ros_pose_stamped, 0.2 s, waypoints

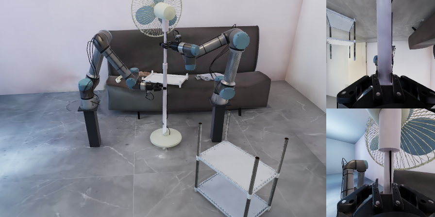R 29 -77 626, 64 76 0, 76 -64 0, 37. L 15 -96 248, -23 -97 0, 97 -23 0, 37. Camera -2048 6 1205, 87 -3 -49, -5 -100 -2
right_pose: {position: {x: 0.0288, y: -0.0774, z: 0.6259}, orientation: {x: -0.641, y: -0.297, z: -0.642, w: 0.299}}
right_gripper: {position: 0.0366}
left_pose: {position: {x: 0.0154, y: -0.0955, z: 0.2485}, orientation: {x: 0.553, y: 0.438, z: -0.557, w: 0.438}}
left_gripper: {position: 0.0370}

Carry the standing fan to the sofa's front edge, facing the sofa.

right_pose: {position: {x: 0.0359, y: -0.0794, z: 0.6259}, orientation: {x: -0.642, y: -0.293, z: -0.644, w: 0.296}}
right_gripper: {position: 0.0005}
left_pose: {position: {x: 0.0259, y: -0.0997, z: 0.2496}, orientation: {x: 0.555, y: 0.432, z: -0.560, w: 0.438}}
left_gripper: {position: 0.0000}
